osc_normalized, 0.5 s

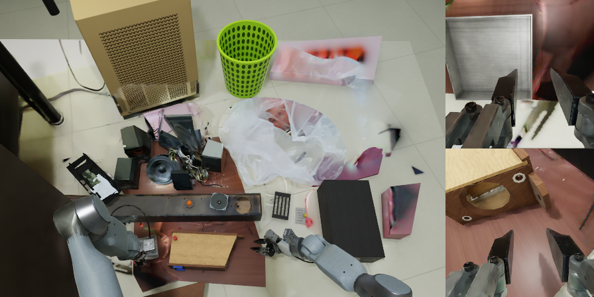R 384 -124 73, 15 73 -66, 87 -42 -27, 34. L 320 356 65, 3 0 -100, -97 -23 -3, 32. Camera 74 -16 1528, 48 3 -88, 2 -100 -2

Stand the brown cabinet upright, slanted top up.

[0.121, 0.060, -0.012, 0.097, -0.255, 0.323, 0.31, 0.000, 0.001, 0.000, 0.000, 0.000, -0.004, 0.36]
